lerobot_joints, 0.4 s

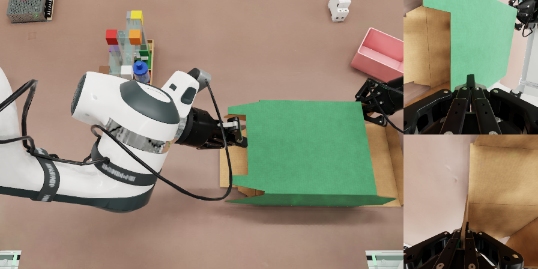R joints 47 12 -46 -147 73 129 28, 407 -398 76, 1 63 -77, -100 -3 -3, 4. L joints -40 20 -27 -119 -114 167 46, 280 -100 188, 2 -78 -62, 1 -62 78, 0. Camera 20 -6 834, 40 -1 -92, -1 -100 1
{"right_j1.pos": 47.1, "right_j2.pos": 12.2, "right_j3.pos": -46.1, "right_j4.pos": -147.2, "right_j5.pos": 72.8, "right_j6.pos": 128.6, "right_j7.pos": 27.6, "right_grip.pos": 5, "left_j1.pos": -39.6, "left_j2.pos": 19.8, "left_j3.pos": -26.7, "left_j4.pos": -119.2, "left_j5.pos": -114.2, "left_j6.pos": 167.1, "left_j7.pos": 46.0, "left_grip.pos": 0}

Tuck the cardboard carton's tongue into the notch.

{"right_j1.pos": 46.3, "right_j2.pos": 12.2, "right_j3.pos": -46.1, "right_j4.pos": -147.6, "right_j5.pos": 74.2, "right_j6.pos": 128.4, "right_j7.pos": 23.3, "right_grip.pos": 0, "left_j1.pos": -41.3, "left_j2.pos": 22.7, "left_j3.pos": -25.2, "left_j4.pos": -116.2, "left_j5.pos": -115.2, "left_j6.pos": 167.7, "left_j7.pos": 47.1, "left_grip.pos": 0}
